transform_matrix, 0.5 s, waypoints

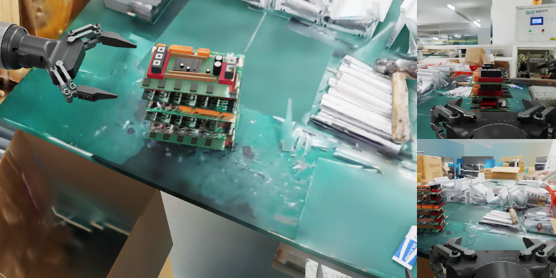R 418 -312 121, 91 31 -27, 32 -95 1, 103. L 571 105 124, 22 -97 -8, -97 -22 0, 103. Camera 165 -216 710, 49 22 -84, 41 -91 0
right matrix: 0.256 0.321 0.912 0.418 0.097 -0.947 0.306 -0.312 0.962 0.010 -0.274 0.121; gripper: 0.103
left matrix: 0.019 -0.975 0.222 0.571 -0.075 -0.222 -0.972 0.105 0.997 0.002 -0.078 0.124; gripper: 0.103

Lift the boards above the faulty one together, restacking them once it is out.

right matrix: 0.291 0.544 0.787 0.462 0.276 -0.835 0.476 -0.273 0.916 0.079 -0.393 0.132
left matrix: 0.018 -0.975 0.223 0.589 -0.075 -0.224 -0.972 0.035 0.997 0.001 -0.078 0.124
